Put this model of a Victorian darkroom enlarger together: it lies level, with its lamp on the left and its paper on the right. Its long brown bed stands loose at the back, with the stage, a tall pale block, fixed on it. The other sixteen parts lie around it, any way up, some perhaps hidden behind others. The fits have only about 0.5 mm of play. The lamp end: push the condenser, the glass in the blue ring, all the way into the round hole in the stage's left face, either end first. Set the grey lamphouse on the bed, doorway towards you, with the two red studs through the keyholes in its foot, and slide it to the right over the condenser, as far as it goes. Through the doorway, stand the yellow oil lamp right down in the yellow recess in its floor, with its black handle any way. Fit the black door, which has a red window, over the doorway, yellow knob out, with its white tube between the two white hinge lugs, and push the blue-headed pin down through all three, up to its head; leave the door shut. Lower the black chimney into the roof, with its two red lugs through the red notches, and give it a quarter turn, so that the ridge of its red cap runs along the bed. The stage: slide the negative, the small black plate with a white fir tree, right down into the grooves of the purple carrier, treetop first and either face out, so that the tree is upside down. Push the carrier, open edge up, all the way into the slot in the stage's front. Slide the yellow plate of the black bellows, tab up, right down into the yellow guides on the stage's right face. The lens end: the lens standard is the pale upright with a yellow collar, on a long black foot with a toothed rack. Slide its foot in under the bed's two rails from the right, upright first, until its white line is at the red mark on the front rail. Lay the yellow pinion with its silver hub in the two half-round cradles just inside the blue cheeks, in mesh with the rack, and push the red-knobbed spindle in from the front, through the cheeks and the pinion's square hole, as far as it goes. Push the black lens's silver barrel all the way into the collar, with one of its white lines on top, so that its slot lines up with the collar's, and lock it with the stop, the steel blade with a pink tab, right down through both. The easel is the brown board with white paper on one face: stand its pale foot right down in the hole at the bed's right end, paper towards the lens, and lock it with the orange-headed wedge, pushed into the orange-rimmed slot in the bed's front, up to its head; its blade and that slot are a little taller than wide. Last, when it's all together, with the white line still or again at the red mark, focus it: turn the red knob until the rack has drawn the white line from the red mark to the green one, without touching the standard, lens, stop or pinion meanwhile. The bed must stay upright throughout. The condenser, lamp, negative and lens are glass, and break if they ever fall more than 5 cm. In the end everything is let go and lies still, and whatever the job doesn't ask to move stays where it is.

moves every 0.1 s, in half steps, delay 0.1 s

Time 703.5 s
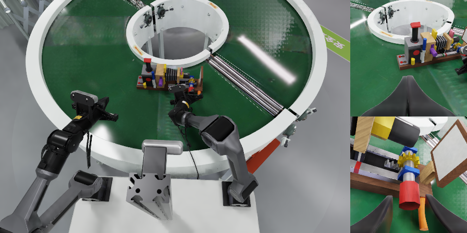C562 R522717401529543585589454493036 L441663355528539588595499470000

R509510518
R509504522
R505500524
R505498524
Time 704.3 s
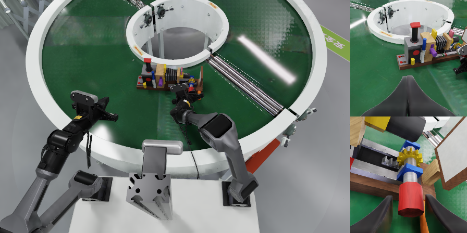C562 R524721405530544585588452494036 L441663355528539588595499470000

R503492514
R500490510
R500490508
R500490508
R500490508
R500490506
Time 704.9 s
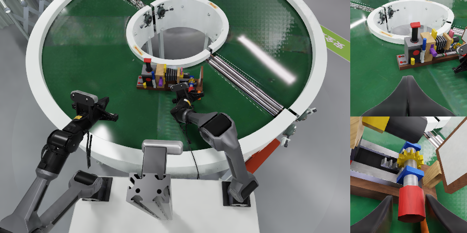C562 R524721406530544585588452494036 L441663355528539588595499470000

R500492504502500504463
R500494502502500502463
R498496502502500502476
R498496502502500502476
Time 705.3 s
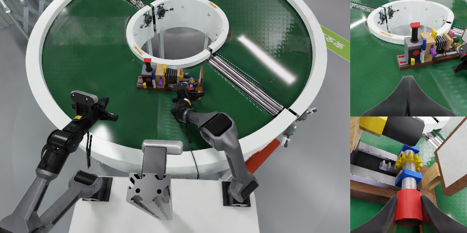C562 R525721407530544585588453494024 L441663355528539588595499470000

R500496502502500502476
R500496502
hold
hold
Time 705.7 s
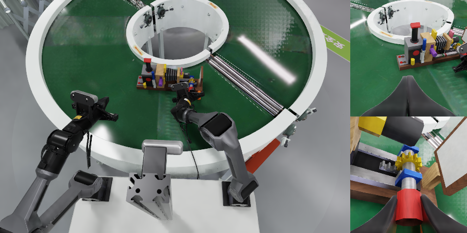C562 R525721407529544585588454493024 L441662355528539588595499470000

hold
R500500500500500494490
R502502498497500488490
R502502498497500480490
R502500498497502472490
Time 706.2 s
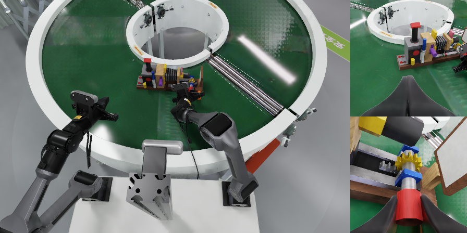C562 R525721407530543585588453493024 L441662355528539588595499470000

R502500498499502470490
R502500498499502470490
R502500498499502478490
R502500498497502486490
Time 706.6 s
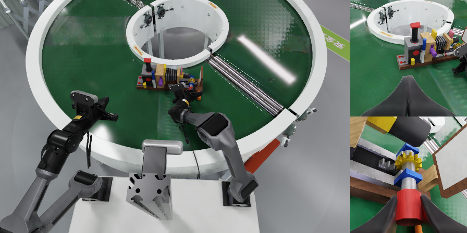C562 R525721407535540585581441494024 L441662355528539588595499470000

R500500498498502492490
hold
hold
hold
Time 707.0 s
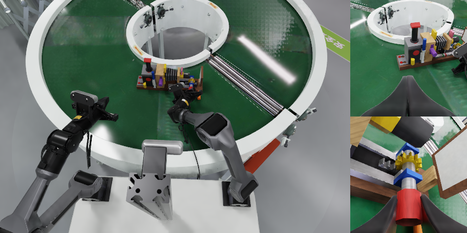C562 R525721407537539584579439494024 L441662355528539588595499470000

hold
hold
hold
hold
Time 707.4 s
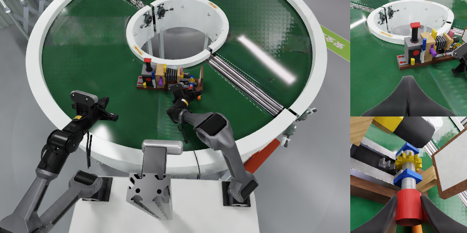C562 R525720407538539584578438494024 L441662355528539588595499470000

hold
R500502500500500506490
R502502500501500512490
R500502500501498524490
R500502500502498534490
R500502500502498542490
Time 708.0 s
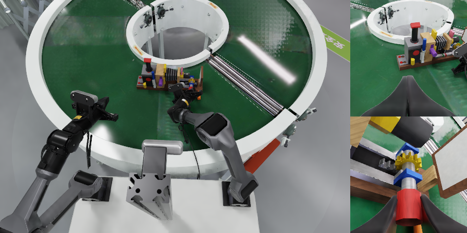C562 R525721407536540584581442493024 L441662355528539588595499470000

R498504500502498542490
R498504500502498544490
R498502500502498544490
R498504500502498546490
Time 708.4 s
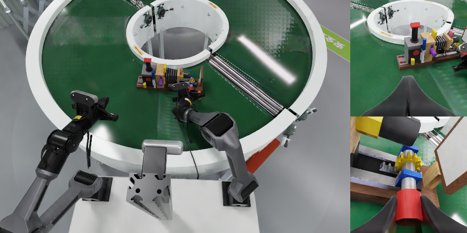C562 R525721407526545585592461493024 L441662355528539588595499470000

R498504500502498546490
R498502500502498546490
R498502500500498546490
R498502500500498546490
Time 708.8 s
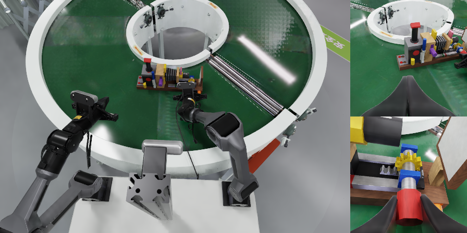C562 R524721407515548586598483493024 L441662355528539588595499470000

R498502500500498544490
R498502500500498544490
R498502498500498544490
R498502498500500544490
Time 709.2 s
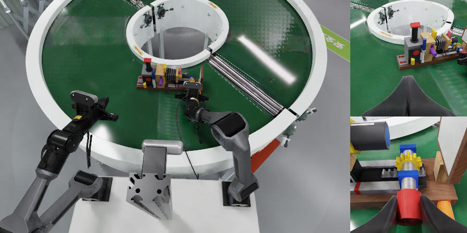C562 R524721407502549587600507494024 L441662355528539588595499470000

R498502498500500544490
R498500498502500544490
R498500498502500542490
R498502498500500536490
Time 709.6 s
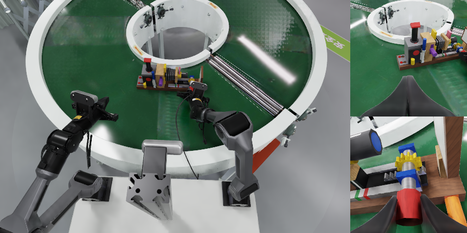C562 R523721407490547588595531494024 L441662355528539588595499470000

R498500498501500530490
R502502498501502520490
R504502498500502510490
R504502498
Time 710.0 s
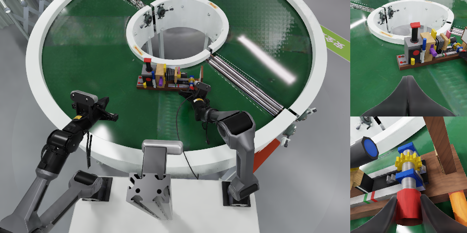C562 R523721407483545588589544494024 L441662355528539588595499470000

R504502498
R504502498
R504502498
R504502498
R504502498
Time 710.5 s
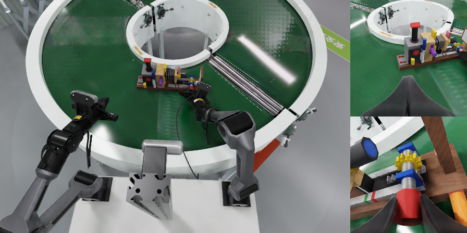C562 R523721407483545588589545494024 L441662355528539588595499470000

hold
hold
hold
hold
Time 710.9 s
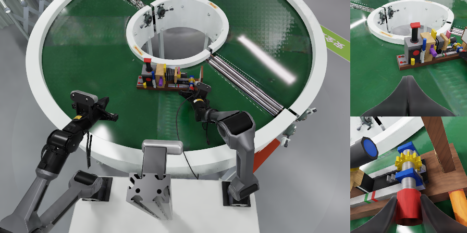C562 R523721407483545588589545494024 L441662355528539588595499470000

hold
R502502502
R502502504
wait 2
R500500502500500500515
R500500502500500500515
R500500502500500500512
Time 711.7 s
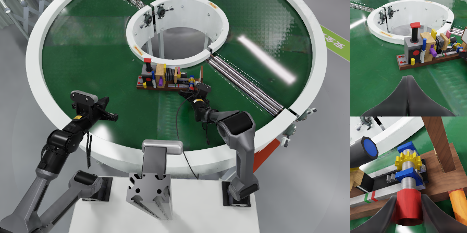C562 R523721407483545588589545494031 L441662355528539588595499470000

hold
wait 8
R503494486
R507488472
R511476445
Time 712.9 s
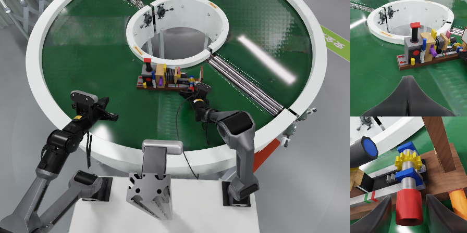C562 R523721406483545588589545494038 L441662355528539588595499470000

R513466429
R510472447
R515458443500496496500
R523442431496490490500
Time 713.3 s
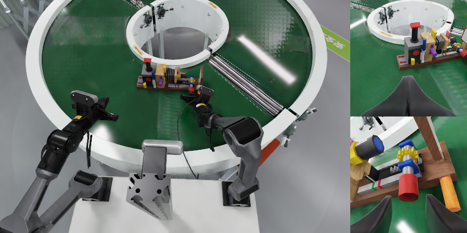C562 R525716397483545588589545494038 L441662355528539588595499470000

R530424416493482484500
R532418414493476478500
R536418416497472474500
R538422416499470470500
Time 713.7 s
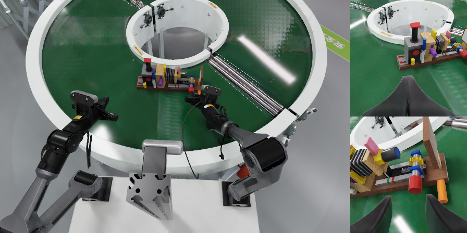C562 R529699385477545586592539504038 L441662355528539588595499470000

R542426420500472468500
R546430422502474464500
R553434425506482462500
R557432431508488462500
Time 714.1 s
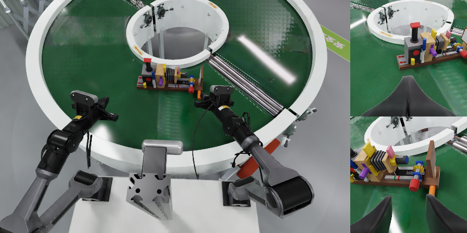C562 R536681372471544585595523521038 L441662355528539588595499470000

R559430435510498467500
R561432437511506473500
R553448441509510482500
R547460446506510490500
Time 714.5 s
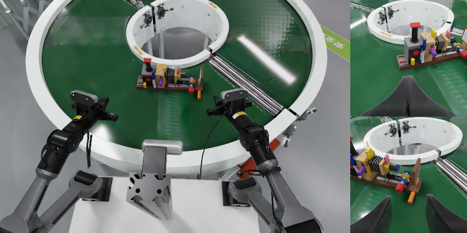C562 R546664359476538589597501525038 L441662355528539588595499470000

R530488465500508496500
R513508483494504498500
R504520498490502500500
R502526502488502501500
